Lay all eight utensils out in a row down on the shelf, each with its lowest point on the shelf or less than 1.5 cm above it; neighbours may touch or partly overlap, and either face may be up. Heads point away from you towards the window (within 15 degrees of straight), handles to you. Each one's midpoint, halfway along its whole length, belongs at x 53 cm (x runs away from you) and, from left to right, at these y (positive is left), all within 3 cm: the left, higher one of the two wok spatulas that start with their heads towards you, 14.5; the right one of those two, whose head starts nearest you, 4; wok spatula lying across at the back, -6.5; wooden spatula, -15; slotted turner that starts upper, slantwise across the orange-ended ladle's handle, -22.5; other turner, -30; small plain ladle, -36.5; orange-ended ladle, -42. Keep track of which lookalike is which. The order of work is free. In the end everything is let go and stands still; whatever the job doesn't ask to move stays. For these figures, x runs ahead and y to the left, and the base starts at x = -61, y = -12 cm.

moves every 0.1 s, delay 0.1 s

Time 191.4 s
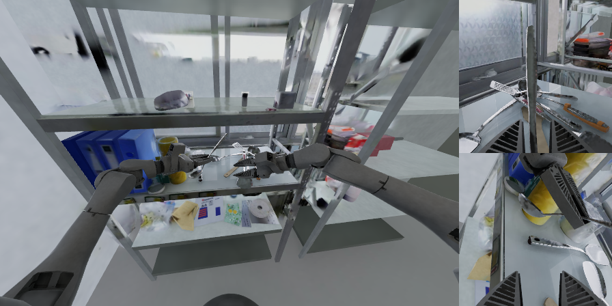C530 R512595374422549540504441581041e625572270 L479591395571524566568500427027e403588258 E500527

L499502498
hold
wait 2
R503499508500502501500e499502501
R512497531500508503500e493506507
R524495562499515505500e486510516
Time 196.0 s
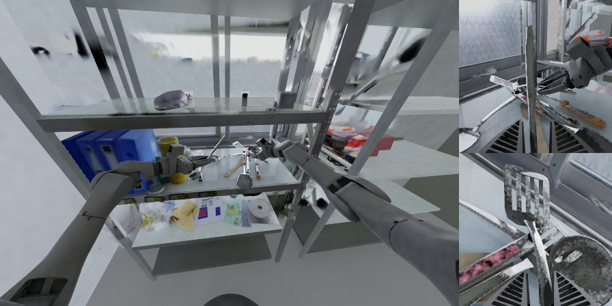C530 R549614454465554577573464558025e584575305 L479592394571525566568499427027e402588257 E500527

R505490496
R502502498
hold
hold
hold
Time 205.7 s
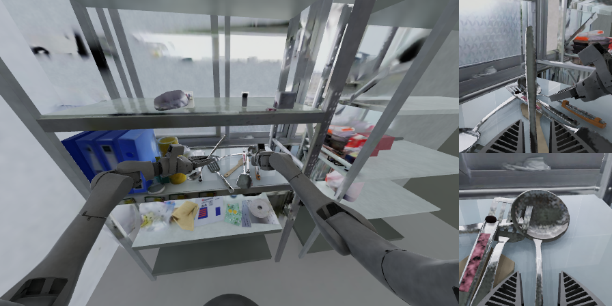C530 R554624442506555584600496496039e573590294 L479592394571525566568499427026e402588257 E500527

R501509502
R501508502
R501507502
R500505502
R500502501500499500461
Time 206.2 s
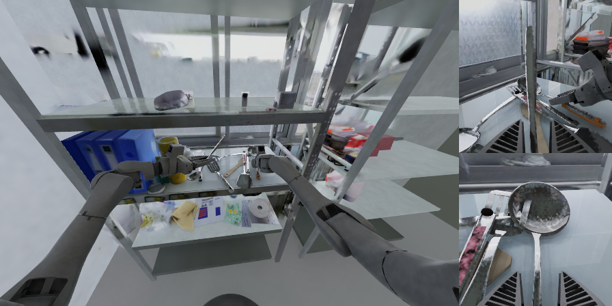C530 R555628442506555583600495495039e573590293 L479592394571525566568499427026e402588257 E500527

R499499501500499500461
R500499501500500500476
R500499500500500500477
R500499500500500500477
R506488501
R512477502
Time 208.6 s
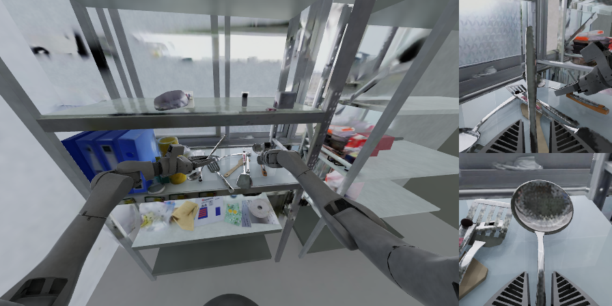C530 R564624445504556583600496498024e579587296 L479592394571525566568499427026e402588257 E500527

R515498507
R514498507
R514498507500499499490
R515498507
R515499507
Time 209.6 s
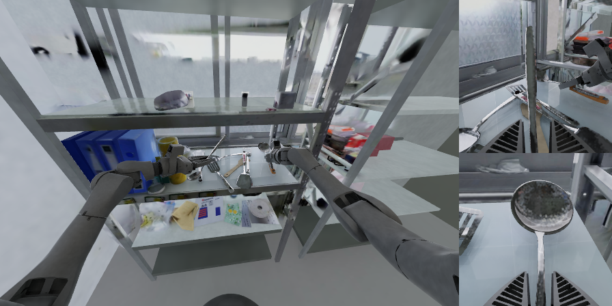C530 R578623451502555583600496500024e586582299 L479592394571525566568499427026e402588257 E500527

R512502506
R514502507501499499490
R514503507
R515503506
R515502506501499500490
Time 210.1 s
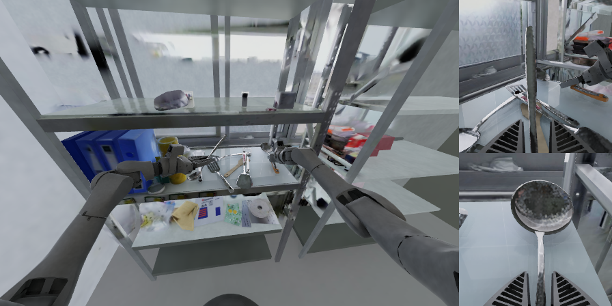C530 R585625454501555583600496502024e587580300 L479592394571525566568499427026e402588257 E500527

R512502506
R507505504
R502507502
R499505501500499499517
R498503500500499499517
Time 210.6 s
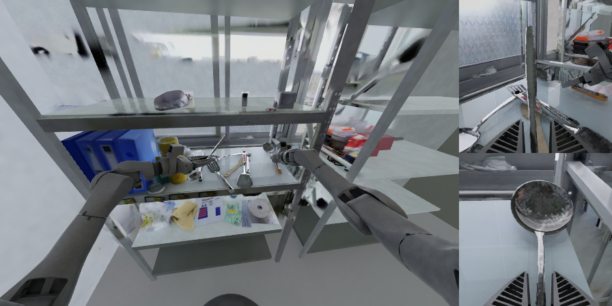C530 R588627455501555583600496502024e588579300 L479592394571525566568499427026e402588257 E500527

R498501501500499500516
hold
hold
hold
hold
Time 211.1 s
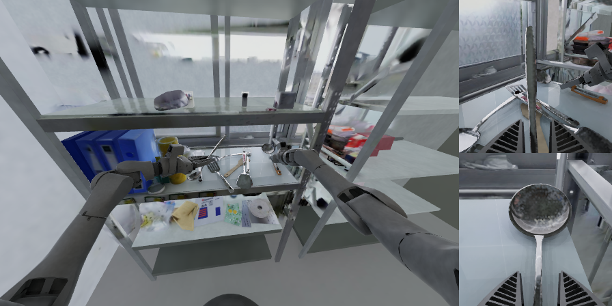C530 R588627455500555583600496502038e589579300 L479592394571525566568499427026e402588257 E500527

R494480494
R489459488
R494470490
R499494495
R501504497
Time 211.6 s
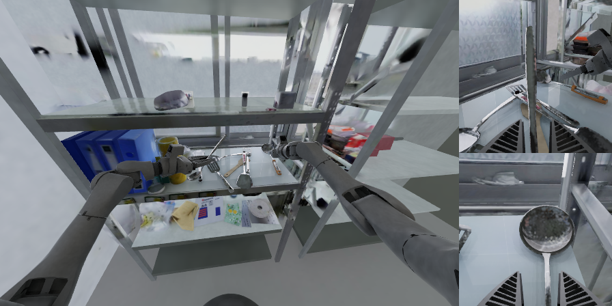C530 R585616453500554584600495503038e590578300 L479592394571525566568499427026e402588257 E500527

R501503498
R501504498
R501503498
R501503498
R501501499
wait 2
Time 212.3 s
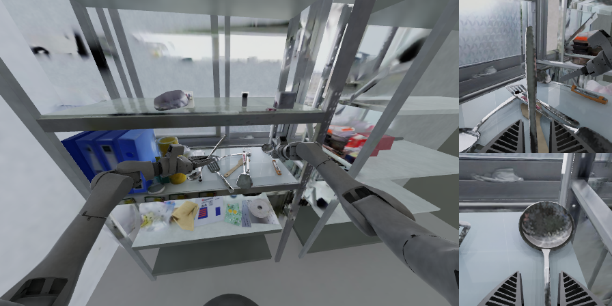C530 R585617452500555584600495503038e588580300 L479592394571525566568499427026e402588257 E500527

hold
R492501500e495503500
R471504499e481509500
R445507495501501500500e463517499
R424508489501503501500e449522495
R418507483500504503500e440521491
R425502478500505504500e437518487
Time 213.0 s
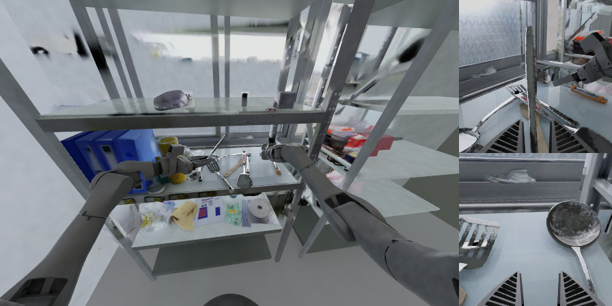C530 R563618449505554584600496497038e574585298 L479592394571525566568499427026e402588256 E500527

R439500474499507504500e441513484
R454501475499506504500e452508484
R472501483499504503500e469504489
R486502492e486502495
R495501498
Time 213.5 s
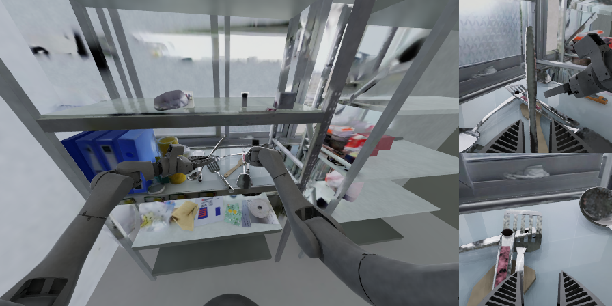C530 R545618440510555583599500488038e554589293 L479592394571525566568499427026e402588256 E500527

hold
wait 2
R500504505
R501508509500499500500
R499507512
R501504512
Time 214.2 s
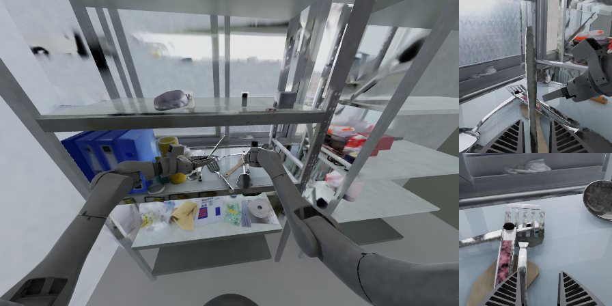C530 R545621442510556582599500488038e553589293 L479592394571525566568499427026e402588256 E500527

R497503508
R494502504
R489500503
R486498503
R485497503
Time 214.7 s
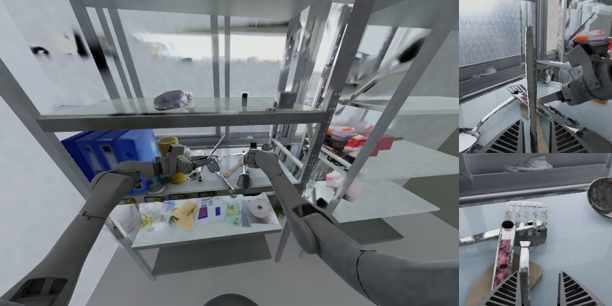C530 R543624444510556583599500488038e553588294 L479592394571525566568499427026e402588256 E500527

R486496503
R491501503
R497504502
R498504501
R499506501
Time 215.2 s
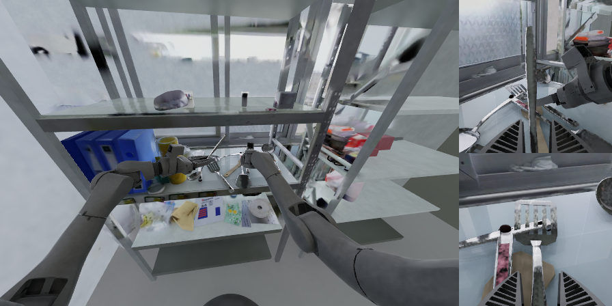C530 R540624444510555583599500488038e551587295 L479592394571525566568499427026e402588256 E500527

R499508500
R500509499
R499506499500499500461
R498504500500499500461
R498501500501499500480
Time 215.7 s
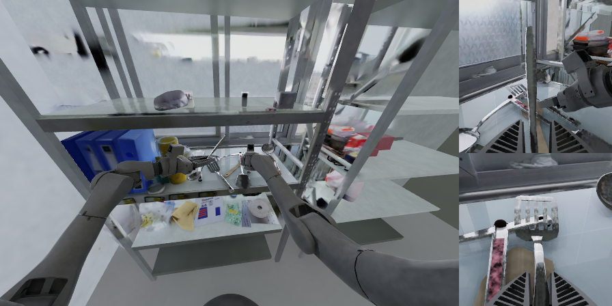C530 R540627444509555583599501488019e551588294 L479592394571525566568499427026e402588256 E500527

R498501500500499500482
R498501500500499500482
R498501500500500500482
R504490501
R511479501
R509481502
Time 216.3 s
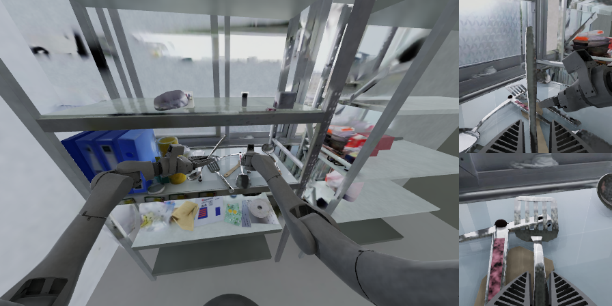C530 R542624444509555583599501489019e552588294 L479592394571525566568499427026e402588256 E500527

R504489503
R500496501
R500497501
R500497501
R501498501
R501498501
R500498501
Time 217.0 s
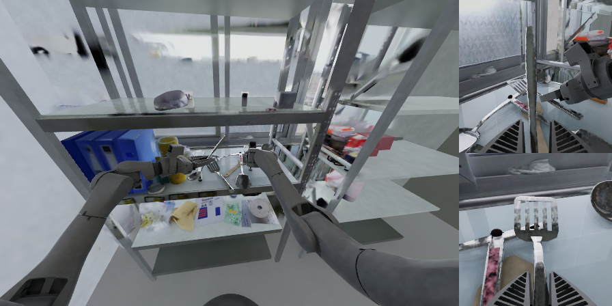C530 R543622444509555583599500489019e553587295 L479592394571525566568499427026e402588256 E500527

R500498501
hold
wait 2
R505500501500497500490
R511501501499494500490
R517503501499493499490
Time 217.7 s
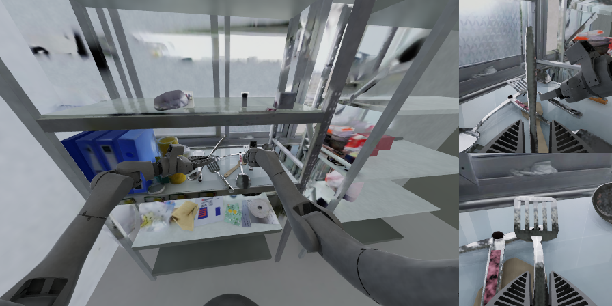C530 R545622445504555583600501494019e557588295 L479592394571525566568499427026e402588257 E500527

R518503501499493499490
R513502501499496499490
R512502501499496499490
R511502501499494500490
R516503501499493499490
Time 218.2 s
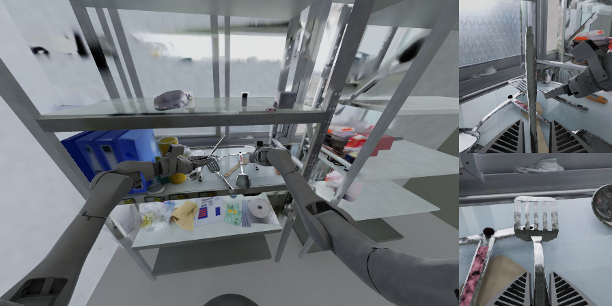C530 R551623446496556583600501504019e566588297 L479592394571525566568499427026e402588256 E500527

R516503501499493499490
R512503500499495499490
R511506500499496499490
R509510500499495500490
R513510501500495500490
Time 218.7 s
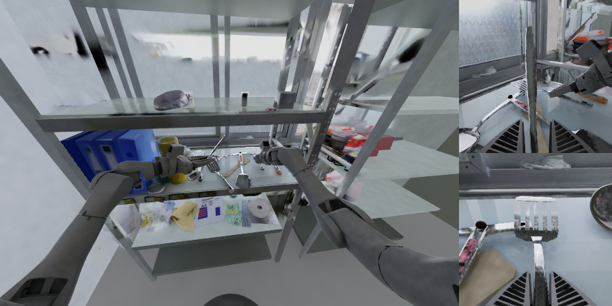C530 R556625446488557581599501513019e575587297 L479592394571525566568499427026e402588256 E500527

R514509502500495499490
R509510501500497499490
R505510501
R500508500500499499522
R499507499499499499522
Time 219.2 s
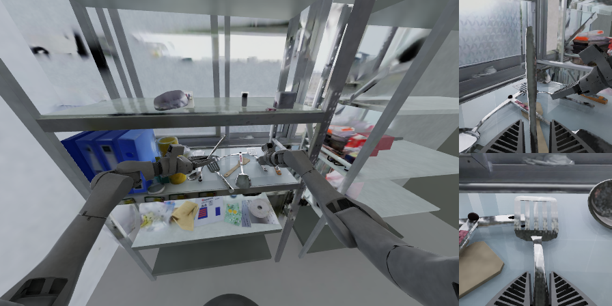C530 R559628447486557581599501517028e579586297 L479592394571525566568499427026e402588256 E500527

R500505498499500499520
R500503499
R500503499
R500503499
R500503499
R500481489500500500519
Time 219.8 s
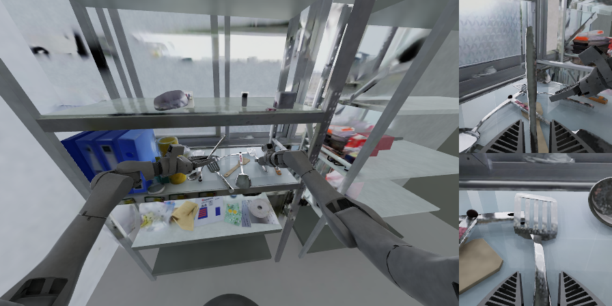C530 R559628447486557581599500517039e579586297 L479592394571525566568499427026e402588256 E500527

R502458479500500500518
R503468485500500500511
R501491494
R500501498
hold
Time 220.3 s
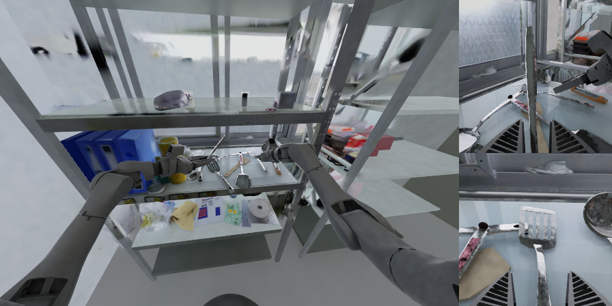C530 R560617442486558581599500517057e581586296 L479592394571525566568499427026e402588256 E500527

hold
hold
R502498501501500500500e503501498
R506490505504499500500e507502495
R509479509509497499500e513505491
R510469510514495497500e519507485
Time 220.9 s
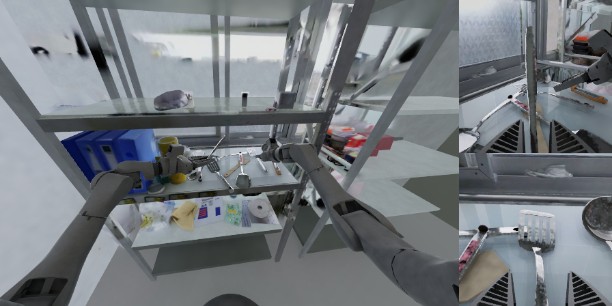C530 R561614443485553583598499519057e584587294 L479592394571525566568499427026e402588256 E500527

R508460507517492496500e525508481
R501454500519488493500e529507477
R491451491520484490500e531506474
R477452478521479488500e533504471
R462459463520475485500e534501469
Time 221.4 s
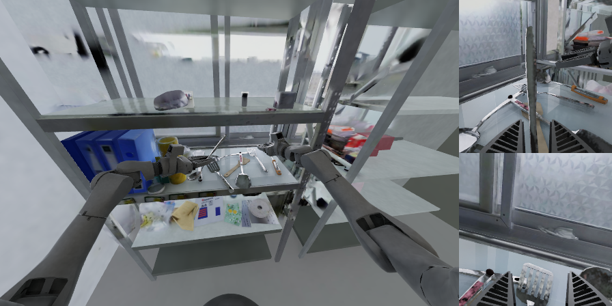C530 R558590441468526591590477538057e597589283 L479592394571525566568499427026e402588256 E500527

R451471448518473482500e534498469
R442486434515470479500e533494470
R438503422512468478500e531492471
R440518415510468478500e528490473
R448529413508470478500e525489475
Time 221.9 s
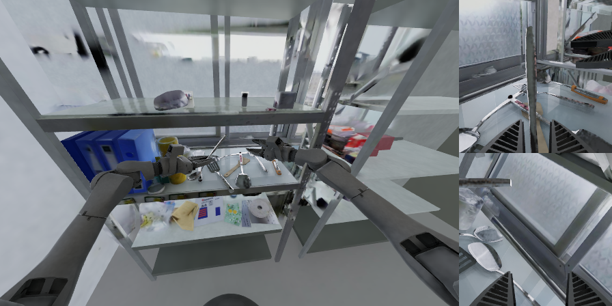C530 R528585404430524567541437566057e613587269 L479592394571525566568499427026e402588256 E500527

R458536416505473479500e521489479
R470536426503477483500e517490483
R481529442502482487500e512492487
R490520464501489492500e508495492
R496509484501495496500e503497497
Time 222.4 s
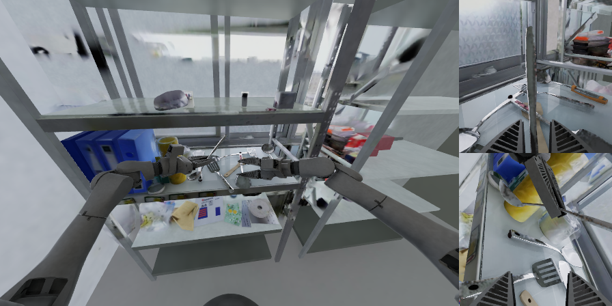C530 R517597377420538546505428570057e620583262 L479592394571525566568499427026e402588256 E500527

R498504494
R498502497
R499502498
R499502498
R499502498
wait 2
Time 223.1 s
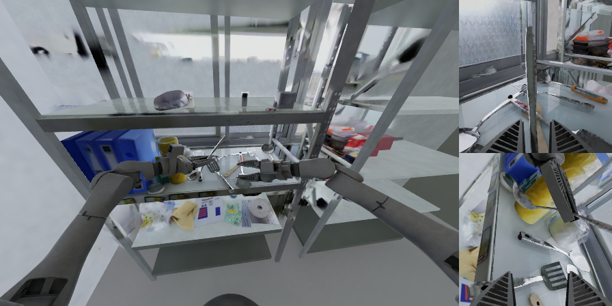C530 R516598376420539545504428569057e620583262 L479592394571525566568499427026e402587258 E500527

hold
L505498500503502503490e498497503
L520495500508507511490e494489513
L536494498515514521490e489478526
L543496494520520530490e485467533
L538505489522523535490e483459534
L525516485521524537490e484456530
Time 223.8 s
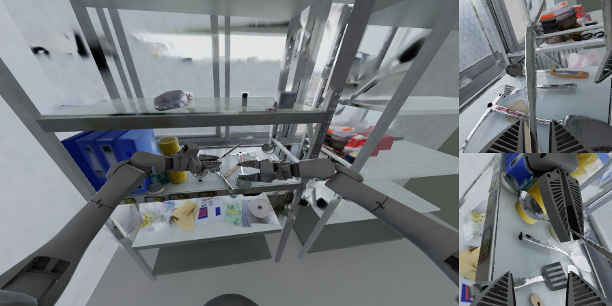C530 R516598376420539545503428569057e620583262 L496595390575540553539539417026e398577267 E500527

L508526484518522535490e486458523
L496526487514518529490e489465516
L492516493509511519490e493477509
L494503499504504508490e497489503
L498499501
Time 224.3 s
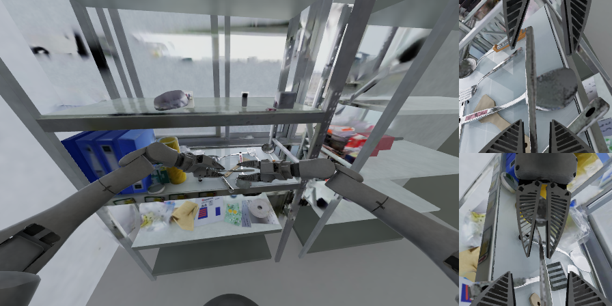C530 R516598376420539545503428569057e619584263 L497606385566560545496562422026e393564275 E500527

hold
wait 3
R494507510500501501500e492506507
R479520527e476516523
R471518531e470517529
R481499521e482508520
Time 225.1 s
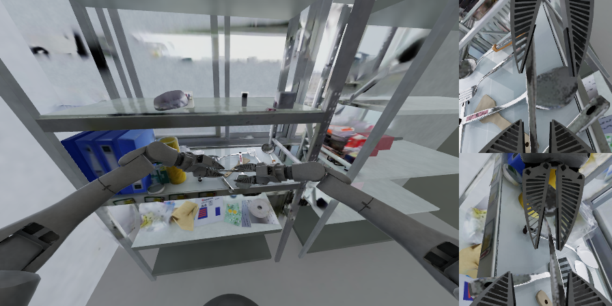C530 R509606383420540544504429570057e615586266 L497606385566560545496562422026e393563275 E500527

R494492509
R500495504
R500497502
R500497502
R500497502
R500498502
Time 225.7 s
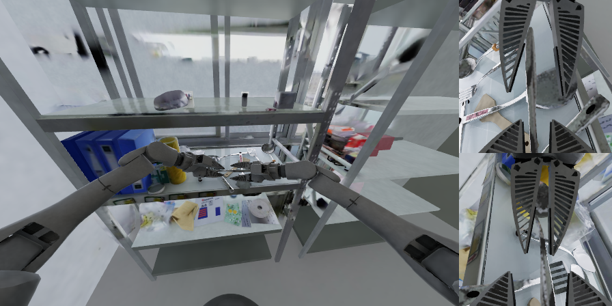C530 R508605384420539545504428569057e612588269 L497606385566560545496562422026e393563275 E500527

hold
hold
hold
R500500500500500499460
R500500500500500499460
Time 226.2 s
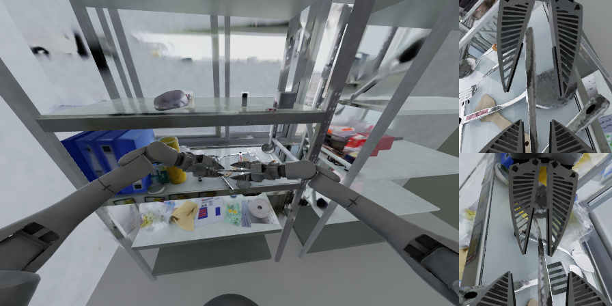C530 R508605384420539545504428569034e612588269 L497606385566560545496562422026e393563275 E500527

R500501499500499500460
R500501500500499500473
R500501500499500500473
R500500500499500500473
hold
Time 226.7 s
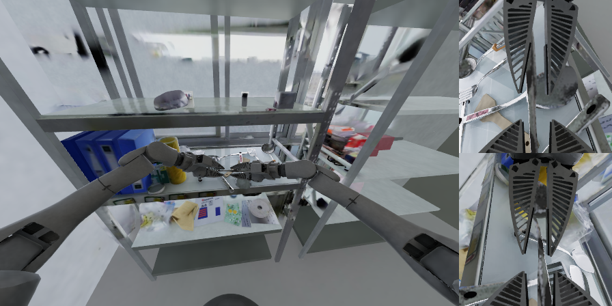C530 R508605384419539545504428570027e612588270 L497606385566560545496562422026e393563275 E500527

hold
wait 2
L500499500500500500517
L500500500500500500517
L500500500500500500516
R499500499500500500475
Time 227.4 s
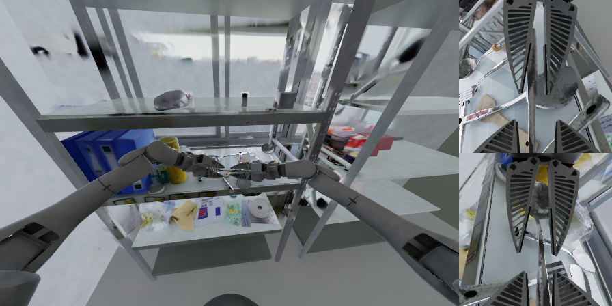C530 R509605385420539545504429570025e612588270 L497606385566560545496563422041e393563275 E500527

R499500499500500500475
R499500499501500500475
hold
L494494495502504496517
L489489491505508492517
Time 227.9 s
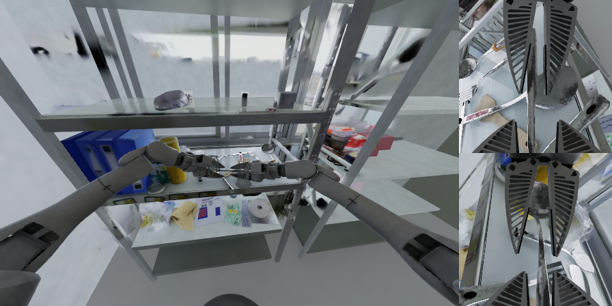C530 R508605384420539545504428570025e612588270 L496603384571556543495565424052e392563273 E500527

L483491489505509490510
L483494487504509490500
L483492488505508490500
L484491488505508490500
L490496492503505495500
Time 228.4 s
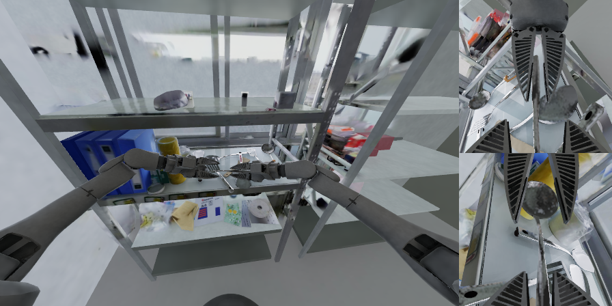C530 R508605384420539545504428569025e612588269 L489598378584540536496571430057e390563268 E500527

L496500498
hold
hold
hold
R501495507499502502490e498500502
R505482524499508507490e494503504
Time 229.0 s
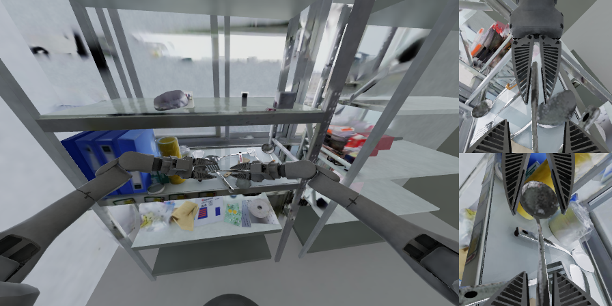C530 R508604386420537547507428569025e610589270 L489598378585539536496572431057e390564268 E500527

R514465549499516514490e489506507
R526453569498524519490e483509511
R542452581495529523490e477510513
R558459584493533526490e473511515
R573475580490535527490e470511515
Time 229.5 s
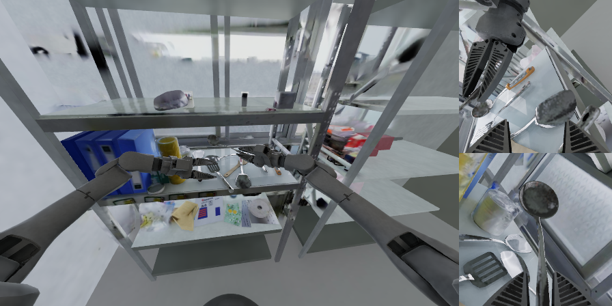C530 R529583422441515579562446557025e602592275 L489598378585539536496572431057e390564268 E500527

R581497568486536526490e468510515
R581520553483534524490e467508515
R572540535481531522490e467507514
R559553518480527519490e469505512
R542558503480521515490e472503511
